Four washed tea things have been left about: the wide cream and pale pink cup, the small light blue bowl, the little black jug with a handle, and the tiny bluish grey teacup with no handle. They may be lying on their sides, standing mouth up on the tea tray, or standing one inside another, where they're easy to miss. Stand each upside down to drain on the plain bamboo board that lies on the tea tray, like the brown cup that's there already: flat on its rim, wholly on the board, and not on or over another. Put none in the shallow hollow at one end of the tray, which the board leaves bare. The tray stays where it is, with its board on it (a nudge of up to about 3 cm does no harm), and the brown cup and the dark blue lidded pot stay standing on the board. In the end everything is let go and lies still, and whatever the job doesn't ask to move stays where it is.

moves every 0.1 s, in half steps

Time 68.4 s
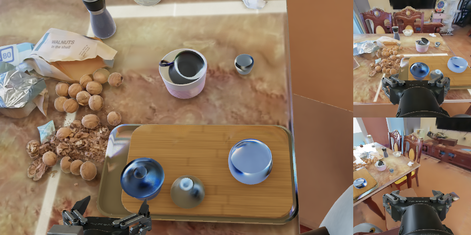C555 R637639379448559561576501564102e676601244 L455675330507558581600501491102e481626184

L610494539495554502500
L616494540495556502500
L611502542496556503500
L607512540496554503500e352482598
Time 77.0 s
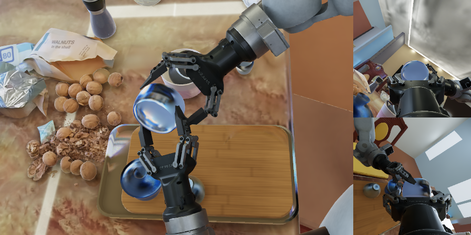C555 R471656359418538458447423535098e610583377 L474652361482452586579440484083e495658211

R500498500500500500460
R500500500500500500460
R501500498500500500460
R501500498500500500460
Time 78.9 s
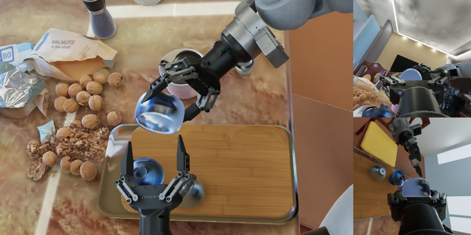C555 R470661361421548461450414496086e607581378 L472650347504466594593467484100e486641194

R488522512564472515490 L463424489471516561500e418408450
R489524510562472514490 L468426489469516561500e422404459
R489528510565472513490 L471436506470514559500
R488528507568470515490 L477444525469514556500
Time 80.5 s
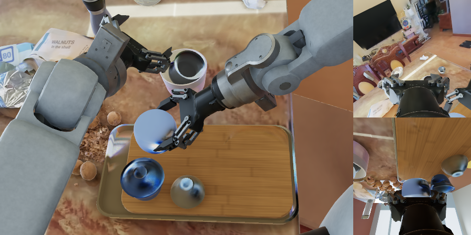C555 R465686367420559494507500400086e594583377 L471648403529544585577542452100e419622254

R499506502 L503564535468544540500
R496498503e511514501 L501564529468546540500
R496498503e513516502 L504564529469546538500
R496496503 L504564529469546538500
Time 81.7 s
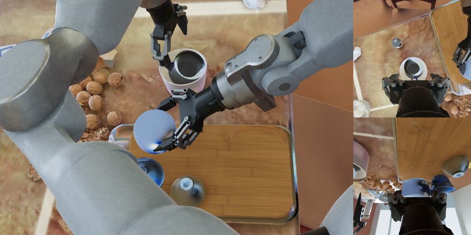C555 R465687367419559494507500400086e595586377 L480681415514599506466511407100e443603326

Re506510501 L489508504
Re506508501 L495504502
L495502502
L496502500
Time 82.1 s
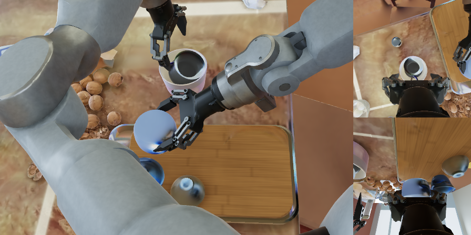C555 R465687367419559494507500400086e596587377 L480682416513599506466510407100e444602326

hold
hold
hold
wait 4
R500504500 L500500500500500500486
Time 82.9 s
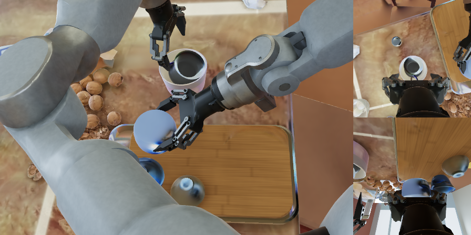C555 R465687367419559494507500400086e596587377 L479682416513599506466510406100e444602326

R500508500 L500500500500500500486
R500518500 L502502501500500500489
R502526501499502502490 L502504501e497472505
R503534499 L504520502e501472507
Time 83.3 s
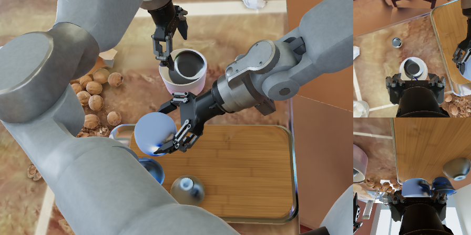C555 R465690367419558495507500400086e596589377 L480683416514599506466511406088e444601327

R504534497 L497528505
R502524501 L506544505
R502516501498500499490 L514554507
R500510500 L512556503
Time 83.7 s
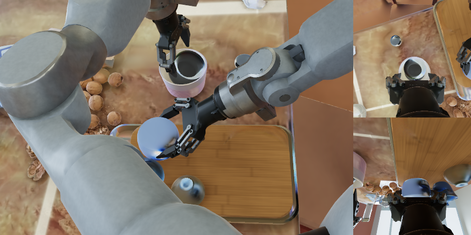C555 R465694367419558494506499400086e595592377 L482692417513599507466511406088e446601328

R499504497 L507548503e516504512
L505536503e513496510
L501526503
L502514505
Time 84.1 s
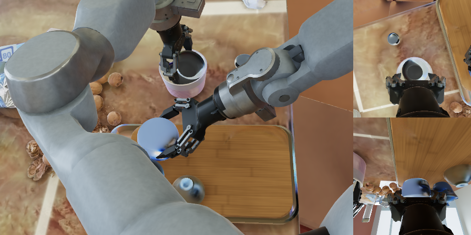C555 R465694367419558494506499400086e595592377 L482698417513599506467510406088e448602330

L504512502
L503508499
L503504499
hold
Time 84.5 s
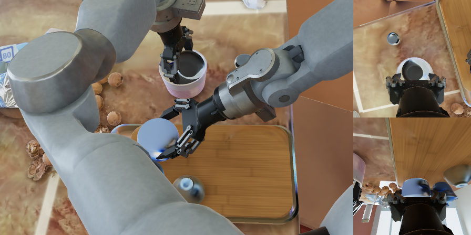C555 R465695367419558494506499400086e595592377 L482699418513599506467510406088e449603330

hold
hold
hold
hold
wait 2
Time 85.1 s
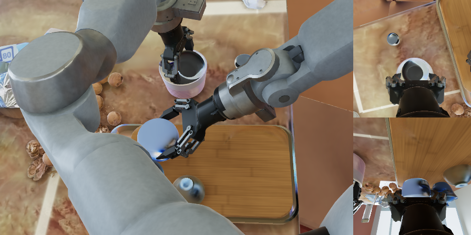C555 R465695367419558494506499400086e595592377 L483700418513599506466510406088e449603330

R500504500 L500500500498500499460
R500508500 L500500500498500499460
R501512503 L500500500501500498460
R502508501 L500500500501500498460
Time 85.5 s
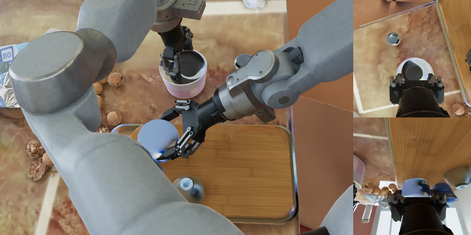C555 R465696367419558494507499400086e595593377 L483700418513599506466510406072e449603330

R500508500 L500500500500500500460e500486504
R500510500 L500500500500500500460e502484505
R500510500
R501510503
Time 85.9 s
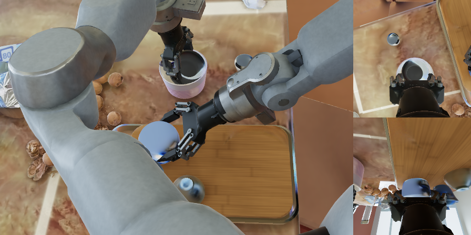C555 R465697367419558494506499400086e594594377 L483700418514599506466511406072e449602330

R499510502
R502510501
R500500500
hold
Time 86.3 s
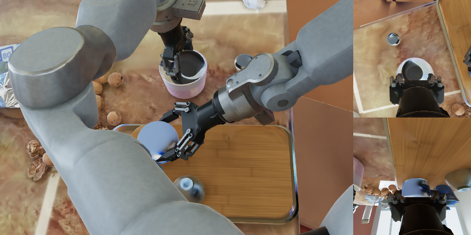C555 R464697367419558494506499400086e594595377 L483700418514599506466511406072e449601330

hold
hold
hold
R500500500499500502517 L500496500
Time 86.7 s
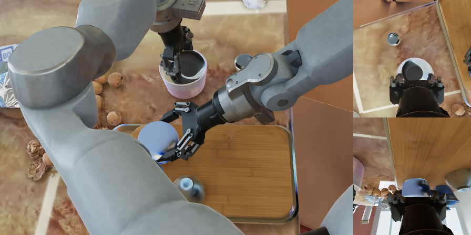C555 R465698367419558494507499400086e594594377 L483700418514599506466511406072e449601330

R500500500499500502517 L500494500
R504490502500500500516 L500486500
R509480504500500500506 L502476501
R516456503 L500470504
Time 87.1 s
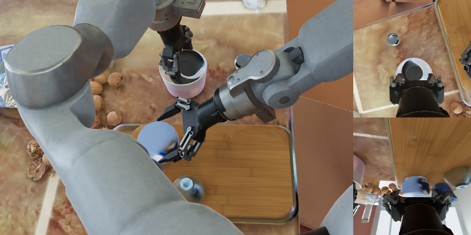C555 R466695367419558494507499400102e595592377 L483698417513599506466510407072e448600330

R521444501 L502470505
R519446502 L502476505e498476504
R514460502e517462501 L502482505e500476504
R508480502 L498490504
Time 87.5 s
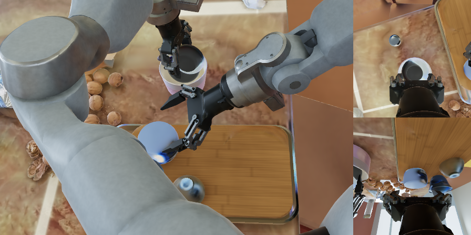C555 R468686367419558494507498400102e600586378 L482695417514599506466510406072e448597330

R504496500 L503494504
R504504500 L503494504
R504502502 L503494504
R504502502 L503494504
R504502502 L501496503
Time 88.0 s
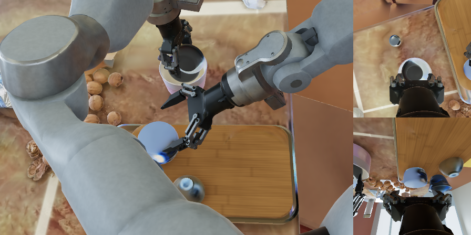C555 R469685367419558494507499400102e600584378 L483694417513599506466510406072e448596330

L501496503
hold
hold
hold
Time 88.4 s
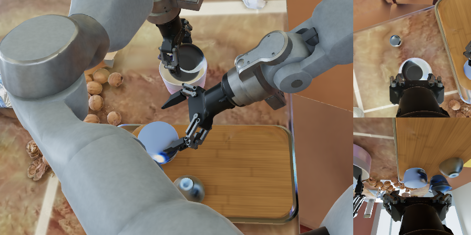C555 R469685368419558494507499400102e600584378 L483694418514599506466511406072e448596330

hold
R502498501494504499500 L500488500
R503494504488508501500 L500476500
R505484507472518502500 L502448501
R510478507456528503500 L498428499
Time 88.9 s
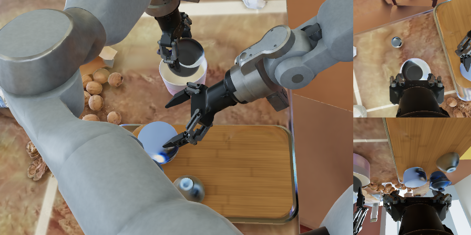C555 R470683369418556493497483401102e604586378 L483687417514599506466510406072e446593329

R513472510449532505500 L497422492502494486490
R513470510446534505500 L493428481503490470490
R514468513446534505500e535500497 L480456464504482455490e420500426
R515470511446534505500e528490498 L483474456505478443490e413522408
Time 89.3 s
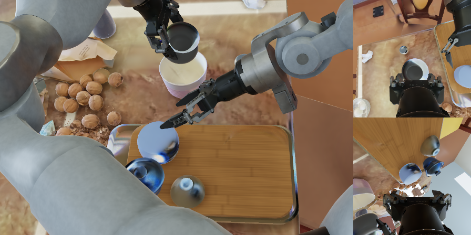C555 R473677371414551493475446420102e613589377 L482673413538592512480520404072e435591319

R515472514447534504500 L475490446503476437490
R516472512447534504500 L480496444502476435490
R515468511445534505500e534500494 L481492447505474434490
R515466511442536506500e529492496 L478490448505474434490
